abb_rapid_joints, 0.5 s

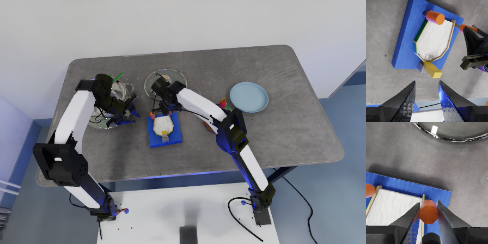R joints 43 134 125 -61 8 22, 415 40 86, 31 11 -94, 32 -95 0, 18. L joints -7 98 90 -73 31 -35, 327 174 177, 4 -52 -85, 44 -76 49, 26. Camera -118 -3 891, 50 -2 -87, -7 -100 -2
T_ROB_R: MoveAbsJ [42.7,133.8,124.8,-60.9,8.2,21.9], vmax, fine, tool0;
T_ROB_R: g_MoveTo 17.7;
T_ROB_L: MoveAbsJ [-7.2,98.2,90.1,-73.2,30.6,-35.0], vmax, fine, tool0;
T_ROB_L: g_MoveTo 26.1;

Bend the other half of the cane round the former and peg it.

T_ROB_R: MoveAbsJ [42.2,133.2,121.4,-57.8,7.7,21.6], vmax, fine, tool0;
T_ROB_R: g_MoveTo 0.0;
T_ROB_L: g_MoveTo 25.6;
